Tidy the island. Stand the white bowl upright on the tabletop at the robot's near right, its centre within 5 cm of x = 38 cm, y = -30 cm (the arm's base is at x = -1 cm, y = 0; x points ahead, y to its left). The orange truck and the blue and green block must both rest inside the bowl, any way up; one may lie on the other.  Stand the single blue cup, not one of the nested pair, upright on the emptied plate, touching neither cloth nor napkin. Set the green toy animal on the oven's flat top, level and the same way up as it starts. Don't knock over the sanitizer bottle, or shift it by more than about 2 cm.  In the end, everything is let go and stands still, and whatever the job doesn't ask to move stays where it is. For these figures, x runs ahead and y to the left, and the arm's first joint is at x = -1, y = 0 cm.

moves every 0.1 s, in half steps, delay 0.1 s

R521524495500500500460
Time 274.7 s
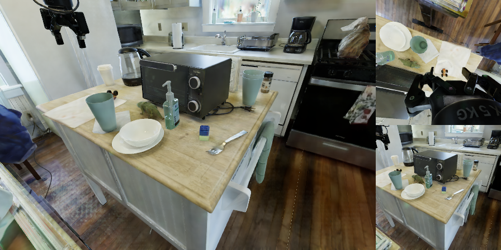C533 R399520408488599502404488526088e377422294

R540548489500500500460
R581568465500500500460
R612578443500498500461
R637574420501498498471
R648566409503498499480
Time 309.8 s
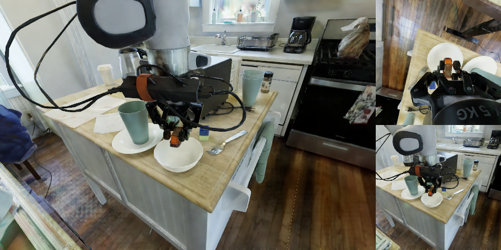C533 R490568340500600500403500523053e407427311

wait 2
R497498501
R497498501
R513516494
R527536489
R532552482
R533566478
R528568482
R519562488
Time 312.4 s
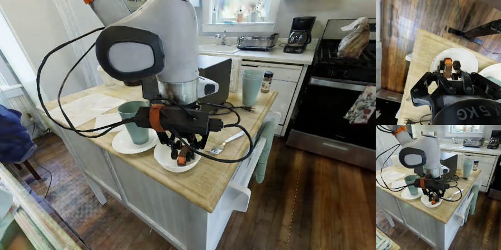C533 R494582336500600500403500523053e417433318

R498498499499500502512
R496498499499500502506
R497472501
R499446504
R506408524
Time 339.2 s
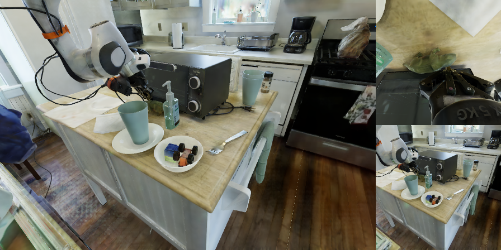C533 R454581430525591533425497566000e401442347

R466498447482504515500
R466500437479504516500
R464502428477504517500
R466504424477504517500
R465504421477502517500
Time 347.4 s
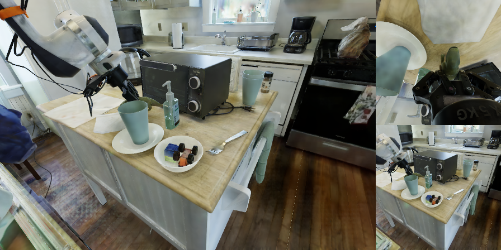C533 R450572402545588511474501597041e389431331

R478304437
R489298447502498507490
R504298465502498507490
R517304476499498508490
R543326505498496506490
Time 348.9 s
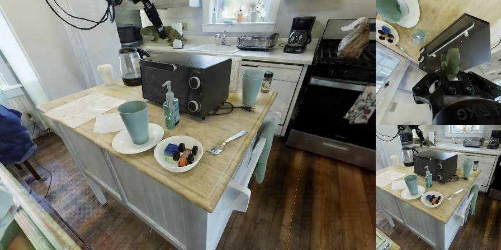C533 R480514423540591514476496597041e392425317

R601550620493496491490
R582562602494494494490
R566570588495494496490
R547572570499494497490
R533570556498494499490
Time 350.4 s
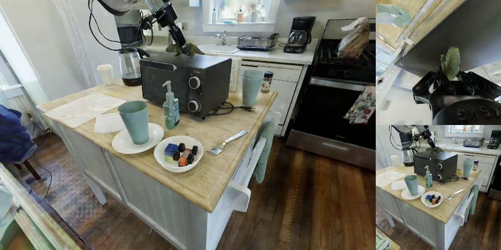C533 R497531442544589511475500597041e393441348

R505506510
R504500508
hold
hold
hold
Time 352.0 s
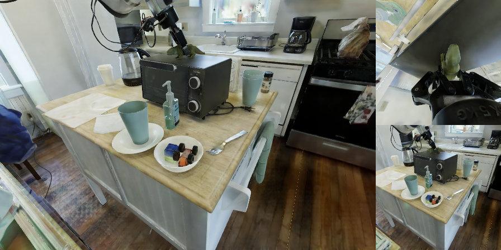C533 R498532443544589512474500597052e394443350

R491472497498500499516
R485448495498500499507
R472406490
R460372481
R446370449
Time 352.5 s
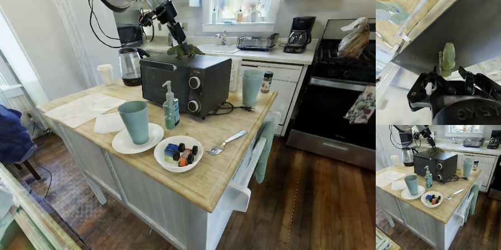C533 R496526444544589512473500596073e393441347

R436384419
R435414402
R434442395502504505500
R446474419502504505500
R458494445502502505500
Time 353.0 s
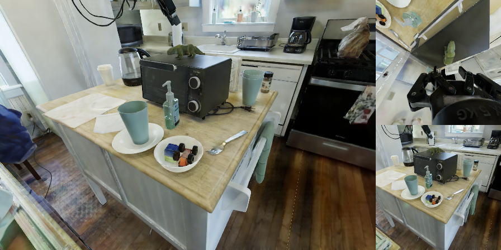C533 R489505434545588511473502596073e390430332

R471506468
R482510481
R488508487
R491506490
R492502493
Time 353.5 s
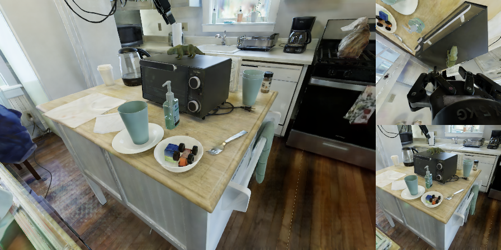C533 R485505430543589511473501596073e390427325

R494498494
R499496496
R501496498
hold
hold
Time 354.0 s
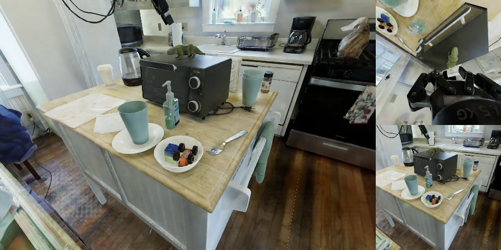C533 R484505428543589511474501597073e390427323

R502500505
R502502505
R502502505
R502502505
R503502503
R503502503
R503502503
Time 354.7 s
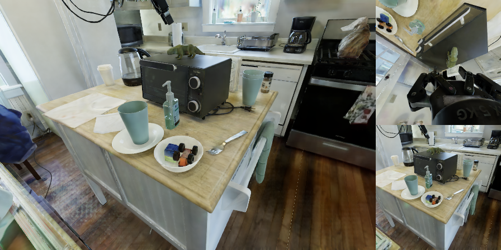C533 R484505429543589512474500597073e390426323

hold
hold
hold
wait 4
R502496501
R502496501
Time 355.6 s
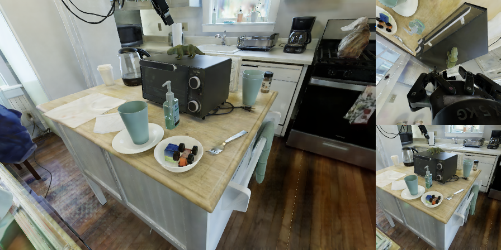C533 R484506429544589512474500596072e390427323

done
